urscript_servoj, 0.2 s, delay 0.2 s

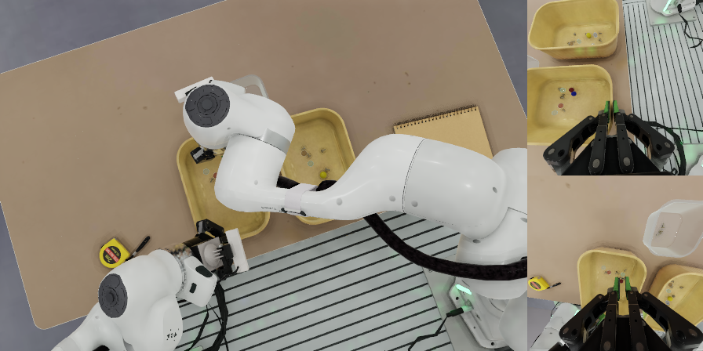R joints 31 29 18 -87 -9 115 39, 485 79 100, -1 1 -100, 22 -97 -1, 10. L joints -78 -36 51 -173 -9 171 75, 296 128 63, 8 -58 -81, -99 3 -12, 5. Camera 258 66 1251, 13 -4 -99, -33 -94 0
servoj([0.5396, 0.5098, 0.3090, -1.5247, -0.1530, 2.0069, 0.6802]) # right
rq_move(222) # right
servoj([-1.3529, -0.6258, 0.8914, -3.0137, -0.1549, 2.9918, 1.3148]) # left
rq_move(239) # left

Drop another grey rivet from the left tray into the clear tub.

servoj([0.4901, 0.5843, 0.1937, -1.4211, -0.1139, 1.9855, 0.9019]) # right
rq_move(255) # right
rq_move(255) # left
